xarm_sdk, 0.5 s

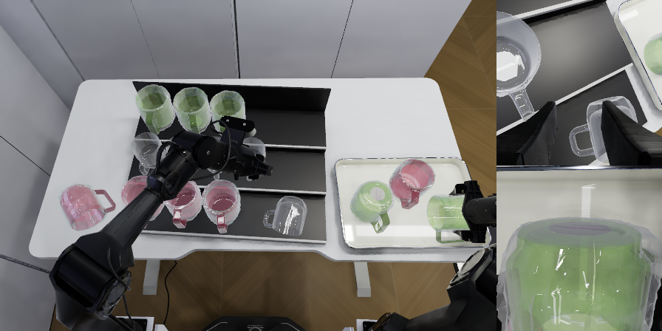R 294 -516 46, 29 0 -96, -96 -2 -29, 85. L 352 -8 183, 26 -51 -82, -45 -81 36, 34. Camera -7 -7 881, 46 3 -89, 2 -100 -2
right.set_servo_cartesian([293.6, -515.6, 46.1, -163.2, -0.4, -89.0])
right.set_gripper_position(724)
left.set_servo_cartesian([352.4, -7.7, 182.7, 156.2, -26.6, -18.0])
left.set_gripper_position(288)

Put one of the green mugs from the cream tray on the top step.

right.set_servo_cartesian([296.0, -512.3, 94.8, -162.8, 0.0, -89.2])
right.set_gripper_position(376)
left.set_servo_cartesian([364.4, -77.5, 218.8, 139.1, -44.3, -19.3])
left.set_gripper_position(291)
